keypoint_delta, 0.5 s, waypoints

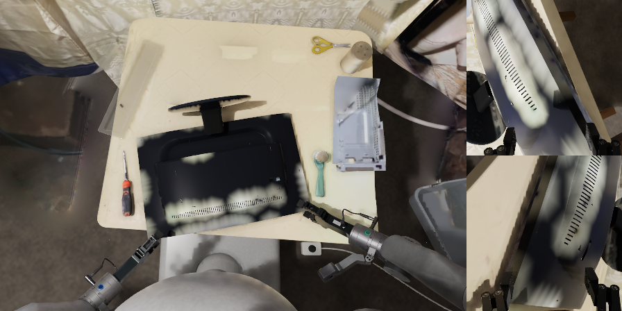R 215 877 29, -73 53 43, -41 -84 35, 70. L -196 876 -53, 58 47 67, -31 88 -36, 70. Camera 938, 1 98 20, 100 -1 0

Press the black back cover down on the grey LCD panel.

R499509505 L496510506498502500500502500
